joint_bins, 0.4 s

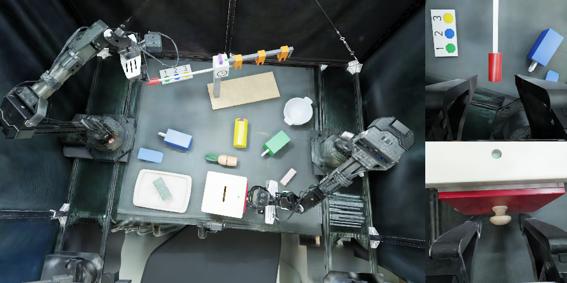R joints 49 11 40 101 -39 -58, -214 -120 52, 8 70 -71, 99 -11 1, 45. L joints 51 -27 20 -12 85 32, 168 279 281, 1 -29 -96, -96 -29 7, 43. Camera -275 21 1054, 27 2 -96, 7 -100 0

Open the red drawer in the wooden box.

128 128 128 127 128 129 1 128 128 128 128 128 128 174
